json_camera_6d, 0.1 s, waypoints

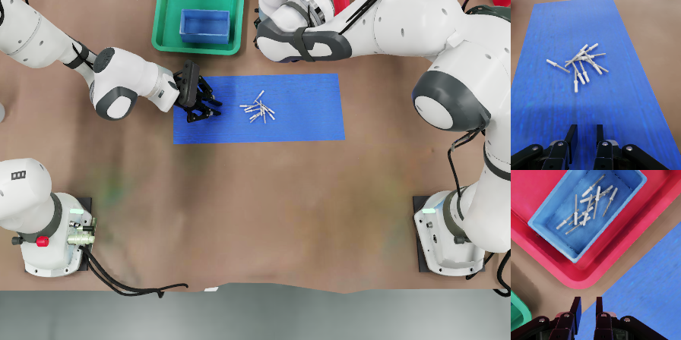R 52 -331 1268, 0 24 97, 73 66 -16, 20. L -111 -176 1316, 70 23 67, -11 97 -22, 24. Camera 1257, -1 -23 -97
{"right": {"position": [0.052, -0.331, 1.268], "rotation": [0.679, -0.714, 0.174, 0.734, 0.658, -0.164], "gripper": 0.020}, "left": {"position": [-0.111, -0.176, 1.316], "rotation": [0.705, -0.085, -0.704, -0.108, 0.968, -0.225], "gripper": 0.024}}

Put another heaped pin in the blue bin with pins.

{"right": {"position": [0.039, -0.284, 1.264], "rotation": [0.658, -0.736, 0.161, 0.753, 0.639, -0.159], "gripper": 0.020}, "left": {"position": [-0.111, -0.176, 1.318], "rotation": [0.713, -0.085, -0.696, -0.105, 0.968, -0.226], "gripper": 0.024}}
